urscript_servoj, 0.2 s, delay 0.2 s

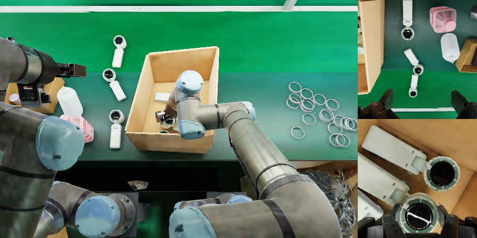R joints 95 -92 133 -132 -75 -13, 366 17 76, 0 27 -96, -33 91 25, 60. L joints 73 -126 113 -104 -81 -14, 376 290 407, 48 2 -88, -1 100 2, 87. Camera 27 -27 920, 38 0 -93, 0 -100 0
servoj([1.6601, -1.6123, 2.3183, -2.3103, -1.3094, -0.2311]) # right
rq_move(81) # right
servoj([1.2763, -2.2039, 1.9679, -1.8176, -1.4147, -0.2508]) # left
rq_move(1) # left

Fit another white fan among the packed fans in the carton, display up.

servoj([1.6605, -1.5882, 2.3348, -2.3510, -1.3098, -0.2304]) # right
rq_move(197) # right
